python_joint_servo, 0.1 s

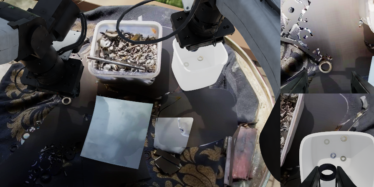R joints 22 137 134 -71 1 0, 490 -117 106, 26 8 -96, 37 -93 2, 21. L joints -23 118 90 -51 -1 -14, 399 141 49, 18 -6 -98, -16 -99 4, 49. Camera 14 -54 699, 51 5 -86, 8 -100 -1
right.servo_j([0.379, 2.395, 2.335, -1.242, 0.023, 0.001])
right.gripper.move(0.021)
left.servo_j([-0.409, 2.056, 1.568, -0.891, -0.012, -0.248])
left.gripper.move(0.049)

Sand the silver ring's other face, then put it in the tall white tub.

right.servo_j([0.360, 2.426, 2.409, -1.265, 0.007, -0.020])
right.gripper.move(0.015)
left.servo_j([-0.411, 2.073, 1.567, -0.867, -0.037, -0.272])
left.gripper.move(0.050)
